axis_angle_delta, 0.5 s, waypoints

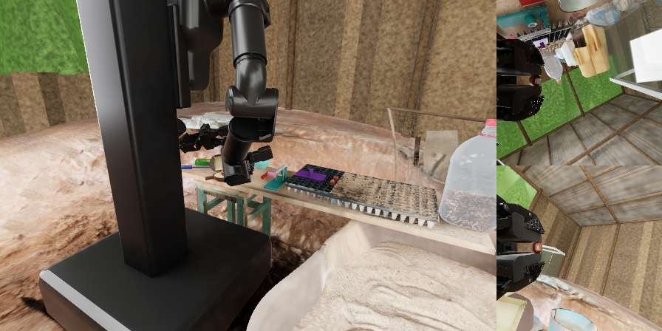R 255 -45 195, 82 50 29, 39 -10 -92, 18. L 268 -15 197, 26 -94 22, -39 11 91, 18. Camera -701 -649 447, 82 48 -32, 51 -86 0

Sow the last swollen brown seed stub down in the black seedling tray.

right position: -0.1 0.1 0.0; rotation: 0.90 0.04 0.44 0.7; gripper: 0.0
left position: -0.1 0.0 0.1; rotation: -0.84 -0.48 0.24 0.1; gripper: 3.2
